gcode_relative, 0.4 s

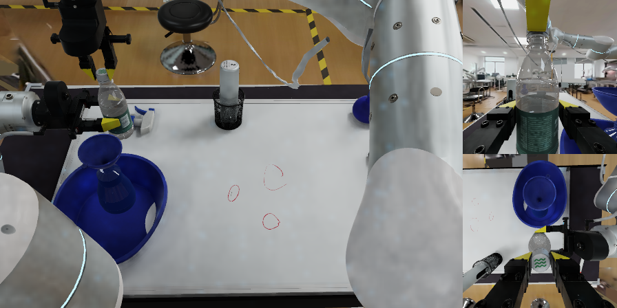R 721 283 293, 0 -1 -100, 1 100 -1, 30. L 725 278 191, 1 -100 0, -100 -1 0, 59. Camera 69 33 813, 64 -2 -76, -2 -100 2

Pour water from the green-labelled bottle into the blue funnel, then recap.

T1 G91 G1 X-0.3 Y-0.6 Z18.1 A-0.2 B-0.2 C13.7 S0.0
T2 G91 G1 X-0.6 Y-0.1 Z-1.3 A0.2 B-0.1 C-0.1 S18.5
